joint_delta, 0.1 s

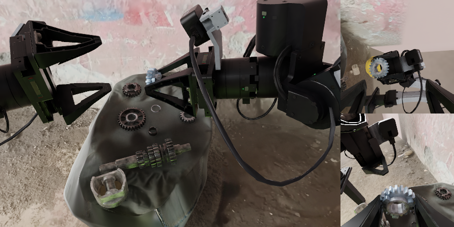R joints 30 91 33 39 -46 -3, 270 -11 151, 19 95 -23, 95 -24 -19, 44. L joints -22 83 16 67 46 -87, 258 75 187, 37 -93 0, -5 -2 100, 81. Camera -22 -17 408, 66 -3 -75, -2 -100 2

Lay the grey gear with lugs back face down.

R503513452748408498456 L469509510506538497499
